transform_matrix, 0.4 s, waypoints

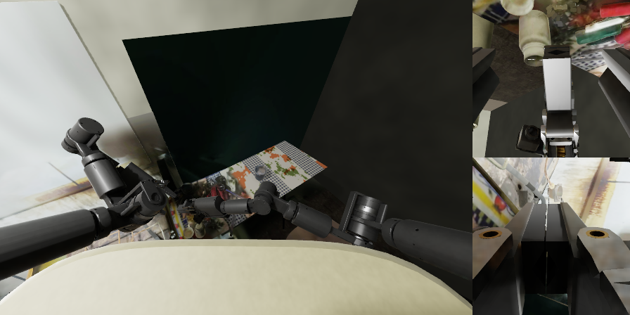R 403 213 125, 19 85 -48, 9 47 88, 1. L 410 262 155, -17 -63 -76, 96 -28 2, 61. Base. Camera 115 -1 733, 68 0 -73, 0 -100 0
right matrix: -0.977 0.094 0.194 0.403 0.215 0.474 0.854 0.213 -0.011 0.875 -0.483 0.125; gripper: 0.001
left matrix: 0.229 0.959 -0.168 0.410 0.725 -0.283 -0.628 0.262 -0.649 0.022 -0.760 0.155; gripper: 0.061
base: 0.000 0.000 0.000

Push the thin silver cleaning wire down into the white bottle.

right matrix: -0.955 0.254 0.152 0.393 0.251 0.420 0.872 0.207 0.158 0.871 -0.465 0.131; gripper: 0.000
left matrix: 0.347 0.931 -0.109 0.403 0.876 -0.364 -0.316 0.268 -0.334 0.014 -0.943 0.169; gripper: 0.076
base: 0.000 0.000 0.001
